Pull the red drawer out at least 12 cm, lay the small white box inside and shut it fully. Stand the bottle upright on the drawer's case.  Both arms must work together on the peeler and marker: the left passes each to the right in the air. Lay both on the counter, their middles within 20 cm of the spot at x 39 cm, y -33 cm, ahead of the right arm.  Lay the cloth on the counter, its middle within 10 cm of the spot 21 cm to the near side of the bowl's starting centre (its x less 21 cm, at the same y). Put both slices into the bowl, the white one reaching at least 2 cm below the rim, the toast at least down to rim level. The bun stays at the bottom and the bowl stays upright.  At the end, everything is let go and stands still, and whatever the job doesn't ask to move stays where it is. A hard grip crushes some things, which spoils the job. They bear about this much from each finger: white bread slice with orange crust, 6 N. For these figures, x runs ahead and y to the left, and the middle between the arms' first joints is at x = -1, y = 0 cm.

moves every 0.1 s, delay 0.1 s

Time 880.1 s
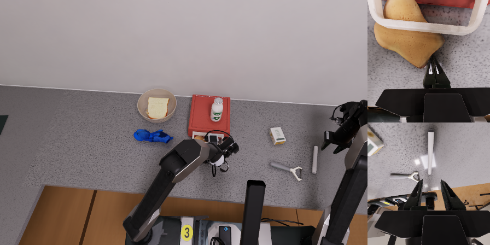C558 R650722354496599486594500467042 L527750358500591541600501499000

L475499494
L475499495
L474499496
L474499497
L474499499
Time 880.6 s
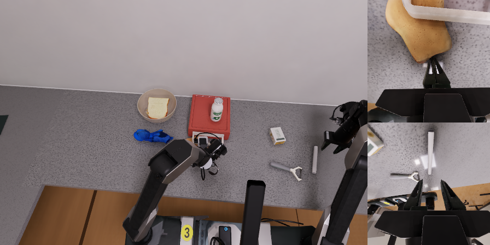C558 R650722354496599486594500467042 L516750355499591541600501499000

L475499500
L480499500
L484499500
L491500501
L496500501
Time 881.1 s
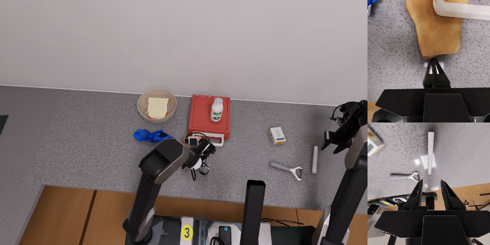C558 R650722354496599486594500467042 L508750355499591541600501499000

hold
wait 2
L499494498
L499489495
L502481497502500499500
L504478501503499499500
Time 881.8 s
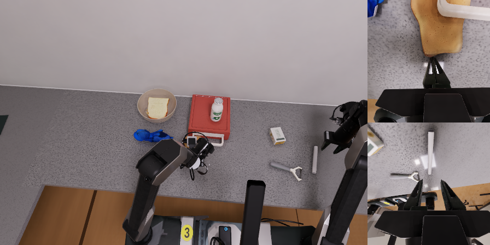C558 R650722354496599486594500467042 L507748354499591541600501500000

L506476508504497500540
L508475516506496500540
L509481521506497499540
L509487522506497499540
L506495519504497500540
